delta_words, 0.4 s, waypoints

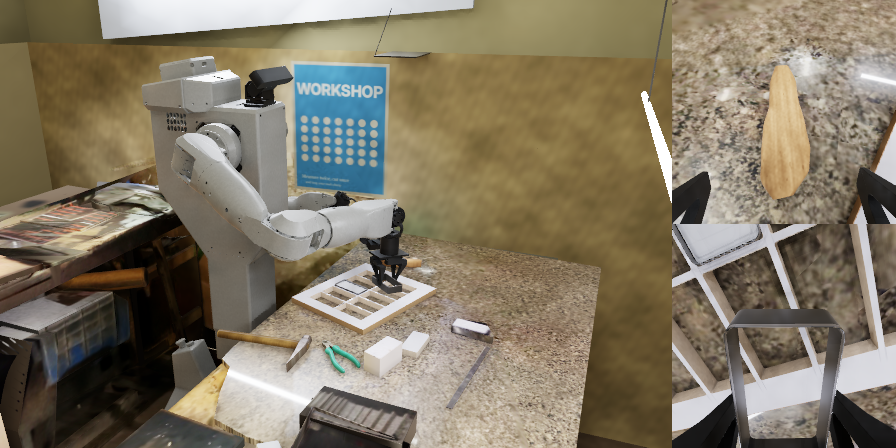R 157 788 1652, -5 100 -7, 90 7 43, 51. L 166 782 1963, 75 65 -13, -17 0 -99, 90. Base. Head -6 50. Camera 873, 0 34 94, 100 0 0

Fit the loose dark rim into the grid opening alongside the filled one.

R left 11 up 8 away 93 ccw 18 tipright 1 close 6 L right 0 close 1 B500500500
